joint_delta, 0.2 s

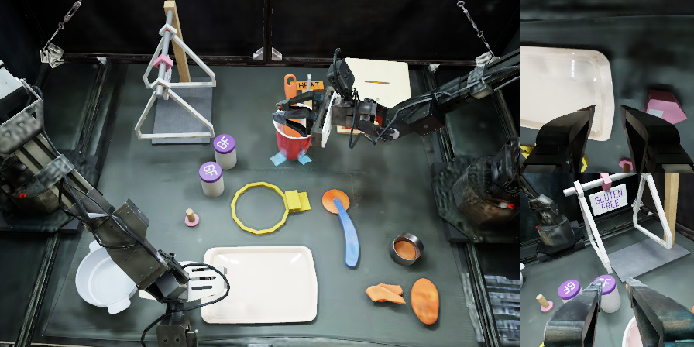R joints -14 0 54 2 -47 11, 109 -28 180, 25 96 -13, 94 -28 -20, 22. L joints -38 19 17 19 51 36, -199 114 27, 16 -20 -97, -3 98 -21, 28. Camera -427 -3 812, 52 1 -85, 3 -100 0

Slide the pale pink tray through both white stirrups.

R500500500500500500501 L506510507503487493501
